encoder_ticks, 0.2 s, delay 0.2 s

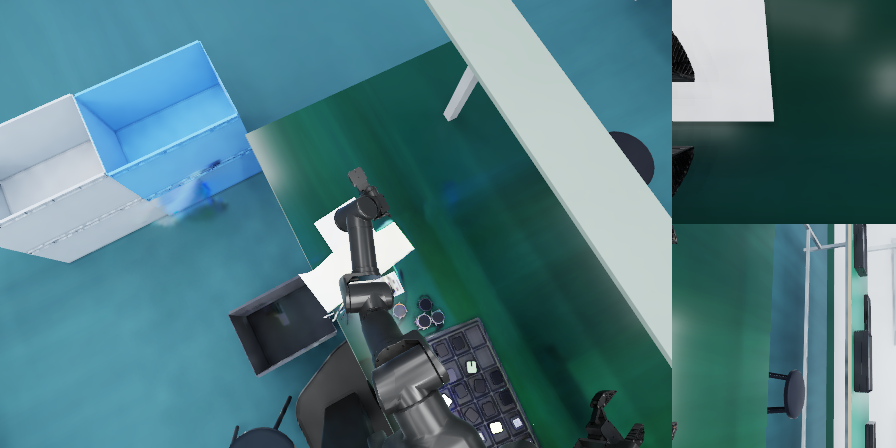R joints 0 -9 3 -90 -9 11 5, 585 -232 186, 95 13 -28, 13 -99 -2, 105. L joints -12 28 63 -57 61 61 57, 214 693 47, 0 20 -98, 100 2 0, 42. Camera -68 382 1473, 11 21 -97, 88 -47 0
2044,1947,2079,1024,1944,2177,2103,105,1909,2368,2768,1396,2747,2742,2697,42

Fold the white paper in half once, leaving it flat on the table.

2044,1947,2079,1024,1944,2177,2103,105,1909,2372,2764,1405,2744,2739,2693,41
